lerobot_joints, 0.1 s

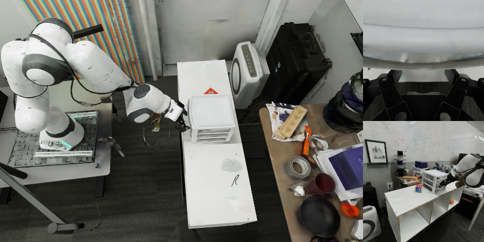R joints 7 22 -10 -139 -14 194 12, 615 0 371, 54 0 -84, 0 -100 0, 72. Camera 559 -516 1403, 2 45 -89, 100 -6 -1
{"j1.pos": 6.6, "j2.pos": 21.9, "j3.pos": -9.5, "j4.pos": -139.1, "j5.pos": -13.5, "j6.pos": 194.5, "j7.pos": 12.5, "grip.pos": 85}

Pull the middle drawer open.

{"j1.pos": 6.2, "j2.pos": 21.8, "j3.pos": -9.2, "j4.pos": -139.6, "j5.pos": -13.8, "j6.pos": 194.2, "j7.pos": 12.6, "grip.pos": 36}
